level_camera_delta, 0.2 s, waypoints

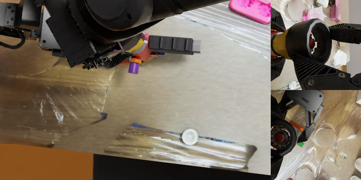R -212 716 168, -9 97 21, 89 -1 45, 75. L -210 793 165, 86 51 -8, -10 1 -99, 57. Camera 901, -25 96 9, 97 25 0

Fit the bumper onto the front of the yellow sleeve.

R501507499500500500459 L500500500500500500459
